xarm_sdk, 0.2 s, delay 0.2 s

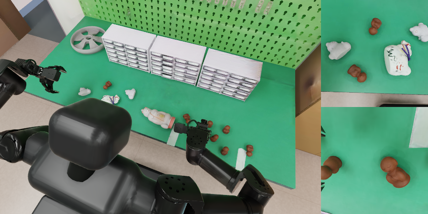R 461 -276 86, 59 -10 -80, 80 16 58, 61. L 349 514 229, 35 -20 -91, -94 -9 -34, 107. Camera -16 -218 1040, 46 20 -87, 39 -92 0
right.set_servo_cartesian([460.6, -276.5, 86.0, 144.1, 10.2, 93.8])
right.set_gripper_position(486)
left.set_servo_cartesian([348.6, 514.1, 229.1, -159.5, -12.5, -89.0])
left.set_gripper_position(850)

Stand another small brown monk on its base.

right.set_servo_cartesian([469.3, -240.8, 83.6, 150.9, -20.4, 75.5])
right.set_gripper_position(493)
left.set_servo_cartesian([348.6, 514.1, 229.0, -159.5, -12.5, -89.0])
